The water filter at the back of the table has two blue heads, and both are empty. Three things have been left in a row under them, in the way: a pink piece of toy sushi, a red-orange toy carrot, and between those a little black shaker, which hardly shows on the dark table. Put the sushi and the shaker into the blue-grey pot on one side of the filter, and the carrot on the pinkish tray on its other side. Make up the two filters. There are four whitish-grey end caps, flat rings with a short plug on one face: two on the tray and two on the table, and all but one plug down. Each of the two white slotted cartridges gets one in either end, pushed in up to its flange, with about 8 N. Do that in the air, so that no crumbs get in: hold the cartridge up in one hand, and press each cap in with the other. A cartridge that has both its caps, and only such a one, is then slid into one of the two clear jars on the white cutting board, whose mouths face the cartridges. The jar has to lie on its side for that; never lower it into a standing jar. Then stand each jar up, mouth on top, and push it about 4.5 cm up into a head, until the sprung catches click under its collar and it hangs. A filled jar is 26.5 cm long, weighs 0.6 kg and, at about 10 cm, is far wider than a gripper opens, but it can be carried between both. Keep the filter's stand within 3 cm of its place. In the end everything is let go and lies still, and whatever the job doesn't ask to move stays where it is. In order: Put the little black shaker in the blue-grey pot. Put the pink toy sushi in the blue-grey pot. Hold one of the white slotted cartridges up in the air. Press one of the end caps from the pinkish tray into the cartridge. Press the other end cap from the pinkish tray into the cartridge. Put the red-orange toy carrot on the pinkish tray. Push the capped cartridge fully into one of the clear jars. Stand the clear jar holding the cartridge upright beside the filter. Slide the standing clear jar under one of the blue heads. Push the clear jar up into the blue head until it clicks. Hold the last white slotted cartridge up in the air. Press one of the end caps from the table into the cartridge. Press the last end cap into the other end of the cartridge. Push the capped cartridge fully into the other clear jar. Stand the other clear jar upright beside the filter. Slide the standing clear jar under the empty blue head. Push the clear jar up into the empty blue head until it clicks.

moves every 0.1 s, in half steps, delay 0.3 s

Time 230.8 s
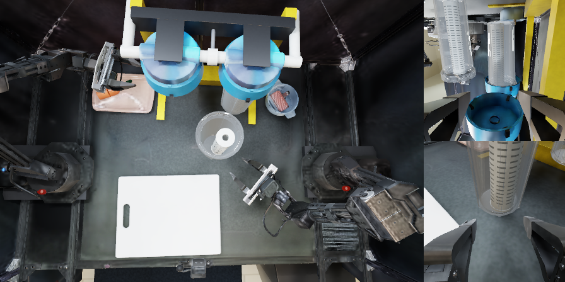C581 R526697257431531565569499573061 L449666323598500479479501402060

R491522511503512498500
R492518510503510498500
R492518510504510499500
R491520508504510499500
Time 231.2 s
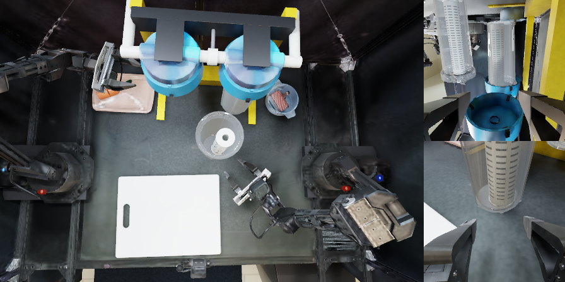C581 R523701257438532572576501565061 L449666323598500479479501402060

R491520508503510498500
R491518508503508498500
R496514508503506498500
R500512507
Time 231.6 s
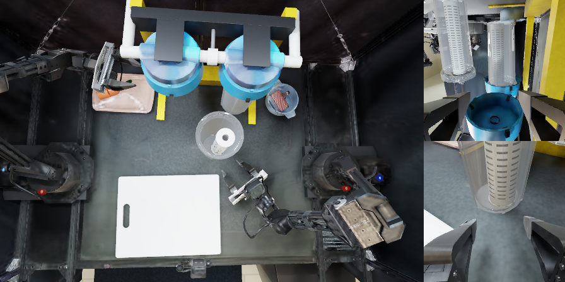C581 R521702258443532575580502560061 L449666323598500479479501402060

R502510506
R503508505
R502508506
R502508506
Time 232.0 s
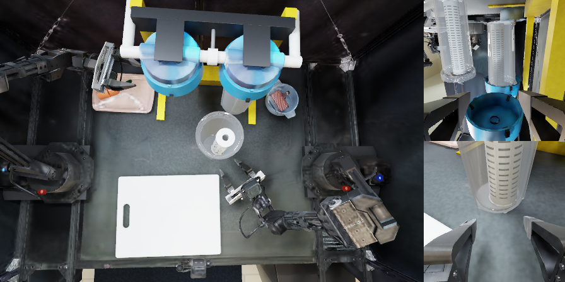C581 R520703258444532577581503558061 L449666323598500479479501402060

R501506504
hold
hold
hold
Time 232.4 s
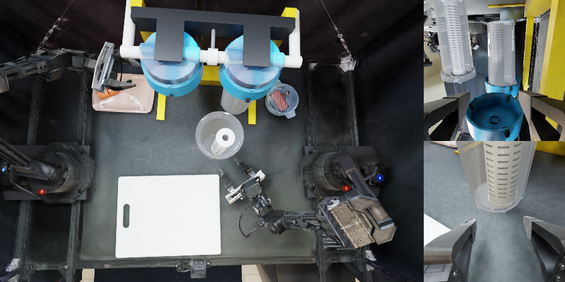C581 R520704259445531577582501558061 L449666323598500479479501402060

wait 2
R494500509
R488500518
R478500532
R471500539
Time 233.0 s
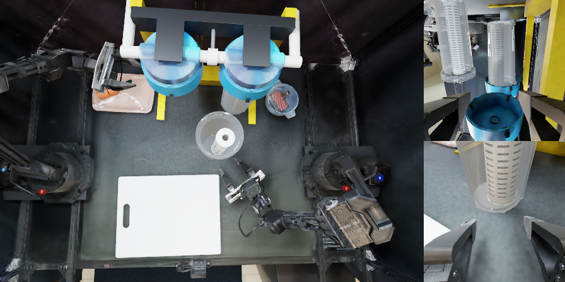C581 R520704259445531577581501558061 L449666323598500479479501402060

R471500539
R473502535
R472502534
R471502535
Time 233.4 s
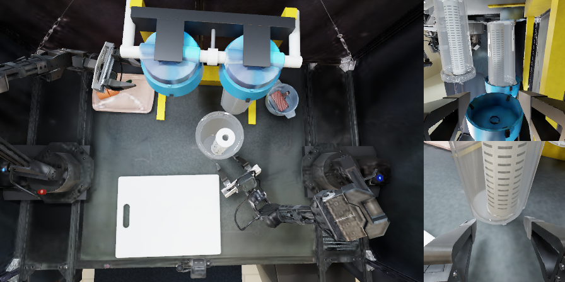C581 R516704266445531578582500558061 L449666323598500479479501402060

R466500550
R462500558
R458500563
R457502561
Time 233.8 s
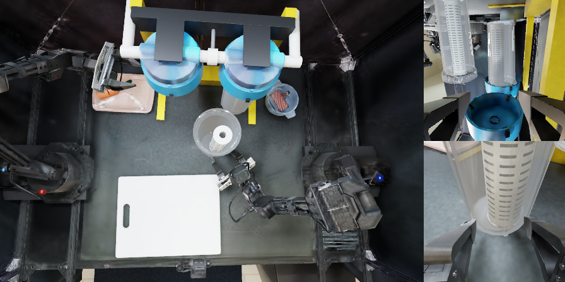C581 R510704271444531577581500559061 L449666323598500479479501402060

R459500560
R459500560
R457500561
R457500561
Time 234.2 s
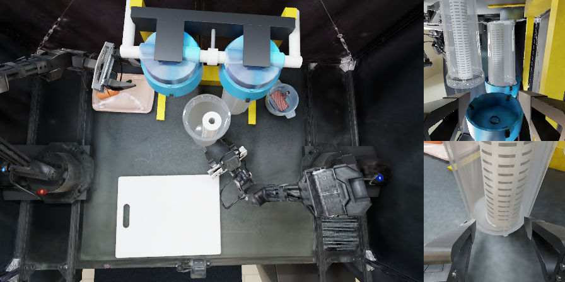C581 R503704282445531577581500558062 L449666323598500479479501402060

R457498561
R457498561
R457498561
R461498556
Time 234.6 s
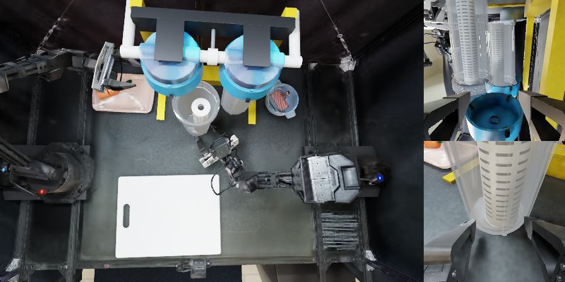C581 R496705292445531577581500558062 L449666323598500479479501402060

R472496544
R476498536
R478494532
R479494529
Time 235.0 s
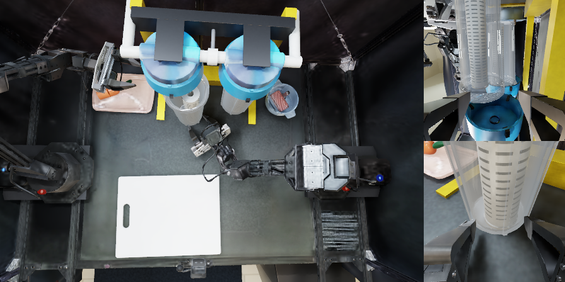C581 R490705300445531577581499558062 L449666323598500479479501402060

R483492524
R485494520
R486492519
R488494518
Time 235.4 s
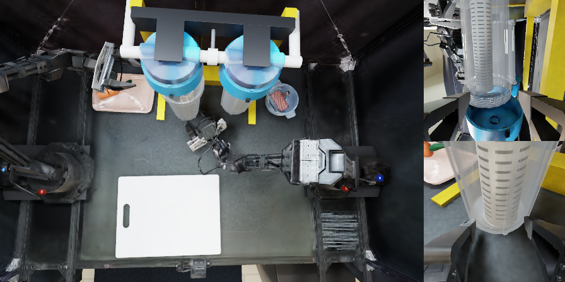C581 R487705304445532577581499558062 L449666323598500479479501402060

R490494517
R490494517
R490494517
R493492515
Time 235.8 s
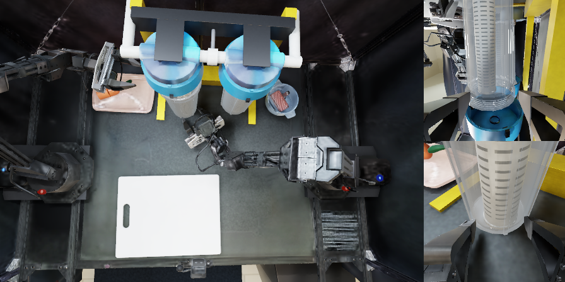C581 R485705306445531577581499559062 L449666323598500479479501402060

R495494511
R496494508
R498494508
R497492507
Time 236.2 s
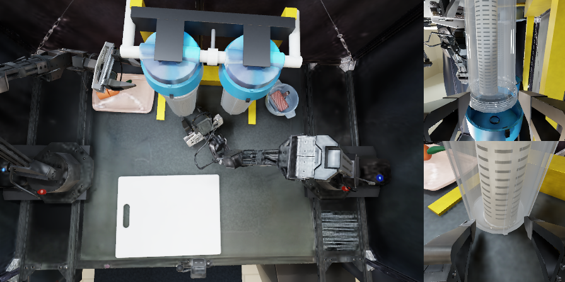C581 R484705308445531577581499559062 L449666323598500479479501402060

R497494507
R497492507
R501494504
R499494503
R499496503
R499496503
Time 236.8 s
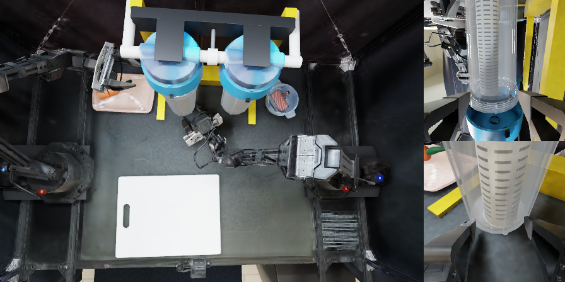C581 R484705308445532577581500558062 L449666323598500479479501402060

R501496504
R501496502
R501496502
R500496500
R501496502
hold
R498494501
R500496500
R507496493
R514496481
R523496467
R528496452502496499500
R519472453512490489500
R508448458522484483500
R501436470527482476500
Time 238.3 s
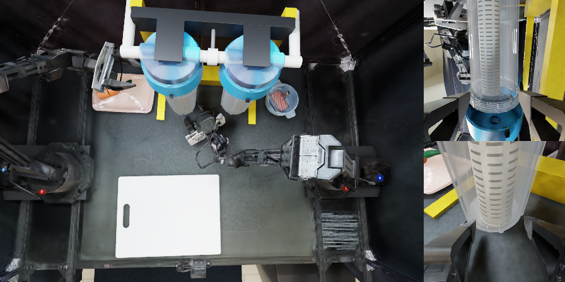C581 R488703308447530579583500556062 L449666323598500479479501402060

R499440477531484474500
R497450478531484471500
R496454476531482471500
R497460475530482472500
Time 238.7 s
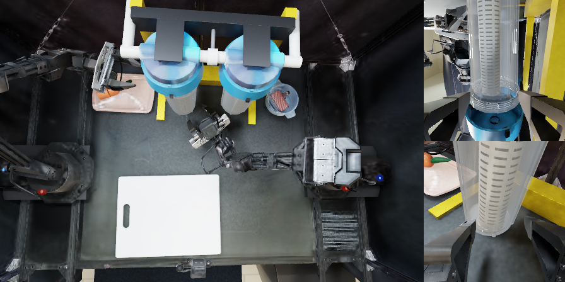C581 R490692306444524580578481560062 L449666323598500479479501402060

R497464475531484471500
R498472479531486471500
R498476479531486471500
R498480479531486471500
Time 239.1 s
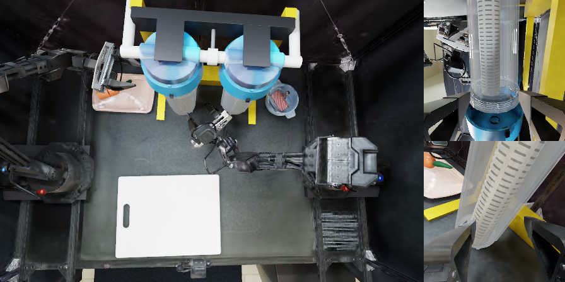C581 R490683306443518580568455559062 L449666323598500479479501402060

R500484483531486471500
R500488486533488470500 L504502499
R501490487533488470500 L504504499
R503494491533490470500 L523510494
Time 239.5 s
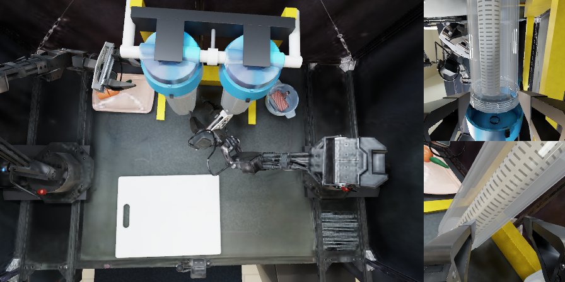C581 R491678306440512579554433551062 L449666323598500479479501402060

R504496492532492469500 L539516490
R505500494530492470500 L554526483
R505502494531492471500 L559530479
R507504495531494471500 L557530480
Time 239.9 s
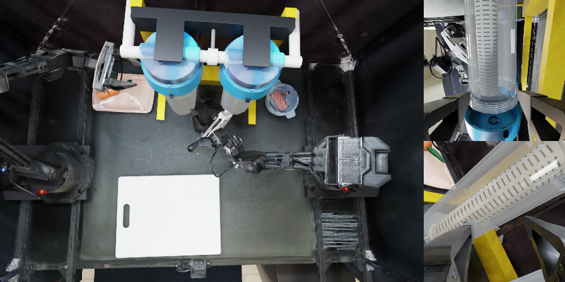C581 R492675306439506579538415536062 L451667323598500480480502402060

R505508494528494474500 L554528483
R502512489520494479500 L541522486
R503516491521494478500 L534510489
R504518492522496475500 L529502492
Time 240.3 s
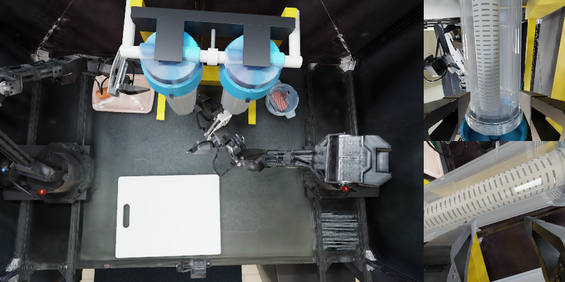C581 R493672308438501578523405519062 L461671321598500480480501402060

R504520492519496478500 L526498492
R501520494517496479500 L518498495
R498518497519496478500 L512496497
R498520497515496483500 L509496496
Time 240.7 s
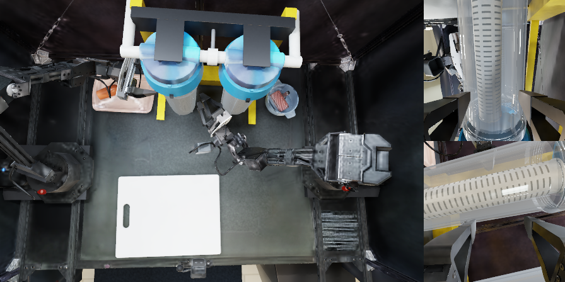C581 R495671309437497578513401506062 L465672319598500480480501402060

R494520495505496489500 L508496497
R491520494500496493500 L508496497
R488518493498496494500 L508496497
R487516492498496494500 L508496497
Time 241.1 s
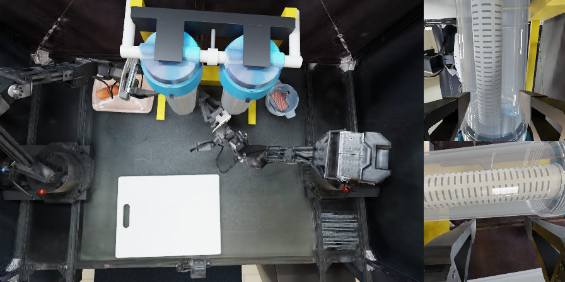C581 R495669311437494577506400497062 L466672319598500480480501402060

R488516489499496496500 L506496498
R489514488 L505496497
R490516485
R491514487
